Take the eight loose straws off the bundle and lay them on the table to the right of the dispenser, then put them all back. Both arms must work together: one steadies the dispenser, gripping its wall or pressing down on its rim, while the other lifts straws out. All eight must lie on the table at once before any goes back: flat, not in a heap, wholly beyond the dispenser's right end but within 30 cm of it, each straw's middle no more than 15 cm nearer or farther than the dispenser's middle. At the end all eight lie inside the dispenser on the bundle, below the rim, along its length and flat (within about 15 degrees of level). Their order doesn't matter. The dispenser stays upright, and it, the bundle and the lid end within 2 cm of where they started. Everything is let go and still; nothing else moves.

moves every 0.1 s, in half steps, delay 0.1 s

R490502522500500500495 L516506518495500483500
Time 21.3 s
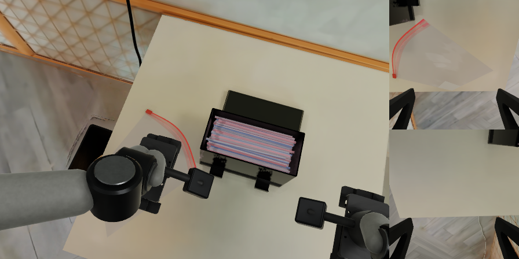C570 R569655253501600502530498595089e605569186 L482657277500600498471498404089e413570244

R479506542498500501495 L529514535490500467500
R461508579498500501485 L530526550487496458500
R450508603500500500488 L530534545482496455500
R436510620501498502481 L537534545481498451500
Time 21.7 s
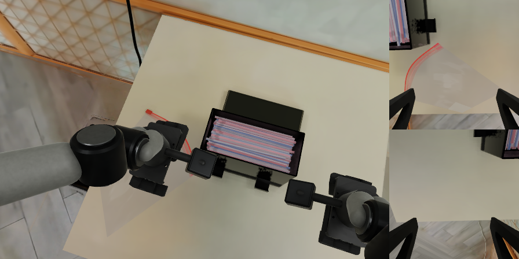C570 R564657266501600501531499595071e602575198 L491658286529595490469500405089e412574244

R430510621499496502488e446538619 L538530549483498451500
R433510623500498500481e434530614 L543532545482498449500
R429506624501498502488 L546534542481498449500
R427508618499498502481 L546532542481500449500
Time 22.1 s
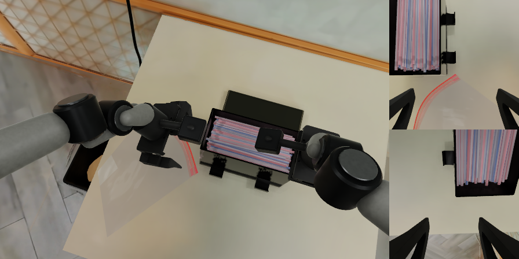C570 R553660290501600501531499595046e591583219 L499662299561578483471502404089e414586247

R432508615499496502489 L548532542481502449500e542596523
R443524586499496502489 L549536537482502453500e553600522
R455538559 L552540532482500455500
R474552525 L547544517489500472500
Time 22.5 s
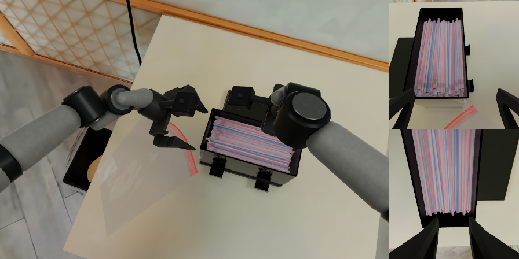C570 R543663310501600502530498595029e578588233 L507666309582552476471502404089e422602251

R487560500 L539554505493502492500
R497538497 L525534494
R504516499 L512512498
R502504501 L501504496
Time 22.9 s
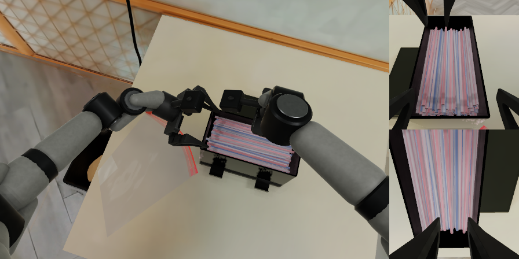C570 R541671309500600499530501595029e574592235 L512673310585547475471500404089e429611252

R503500503 L499504496
R505500503 L499504496
R505502503 L499504496
L499504498
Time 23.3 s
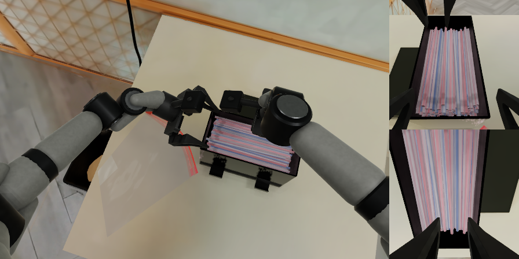C570 R541671309500600500530500595029e574593235 L512673310584547475471500404089e429611252

hold
hold
hold
R499512517 L496512507500498500500
R497524532 L494526516
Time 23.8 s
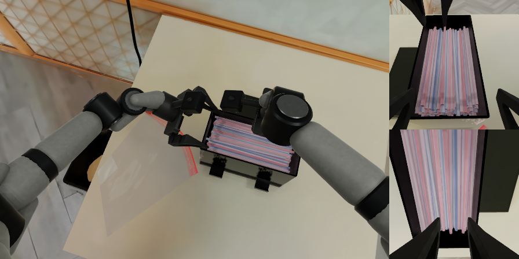C570 R543671311501600500530499595029e572593236 L512673310584548474470501405089e430612252

R491534540500498500500 L493532519
R482540539 L499532511498496499500
R485544526 L502522506
R485544513 L501518504
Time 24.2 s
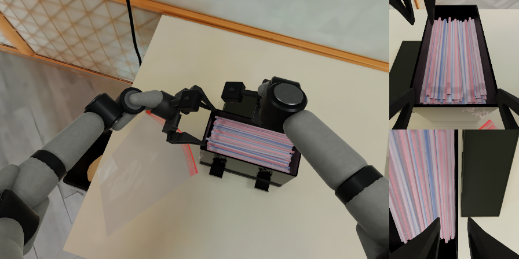C570 R543678319501600501530499595029e565596239 L510679314585548476472501404089e433615253

R485544500 L501516502
R491540497 L502516499
R491528497499498502479 L501512498
R493518498499498502479 L499506498
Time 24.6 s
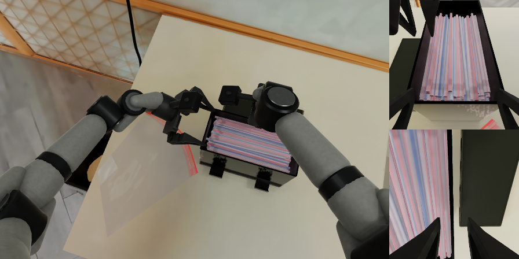C570 R542685319501600501529499596024e561599240 L510681314585548476472501404089e435616253

R494514500500500500489 L499506498
R494516500 L500506500
R494520500 L498506499
R495520497 L498506499
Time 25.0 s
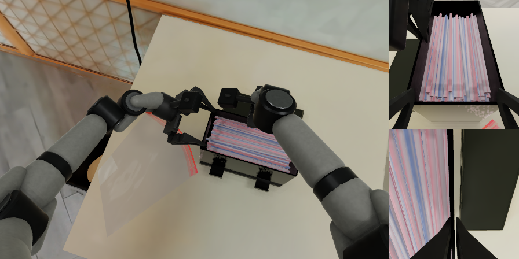C570 R542688319501600501529499596004e559600240 L510681314585547476472501404089e435616253

R495512497499498502519 L498506499
R493504498499498502519 L498504499
R496500499500500500529 L498504499
R496500499500500500519 L498504499
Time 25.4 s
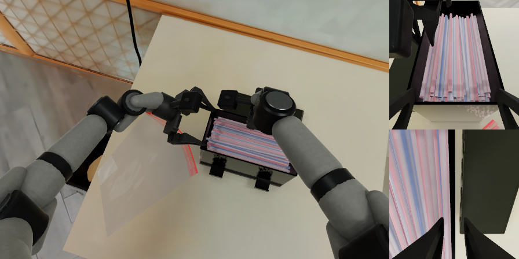C570 R542690319500600501528499596030e558601240 L511681314585547476472501404089e435616253

R496500499500500500528
R496498499500500500519
R494478495500500500511
R496458493
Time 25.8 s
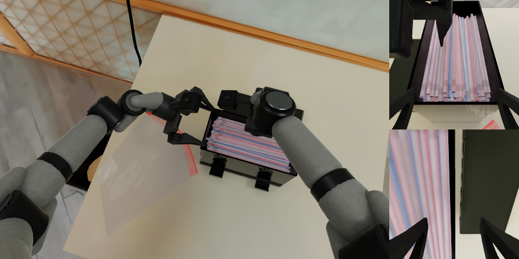C570 R541689319501600501529499596057e560600240 L511681314585547476472501404089e435617253

R489440472499500502514
R499432454498502501514
R497454436496502499513
R496474432496502499506
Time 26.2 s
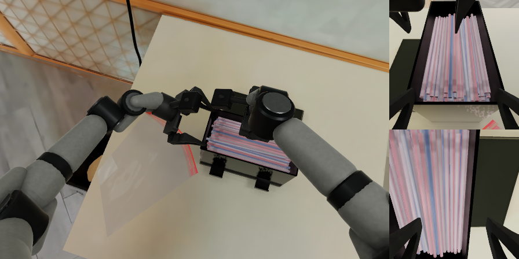C570 R537678314500600502528498596071e567598238 L511681314585547476472501404089e435617253

R495506447
R498528467
R504524484
R504516486
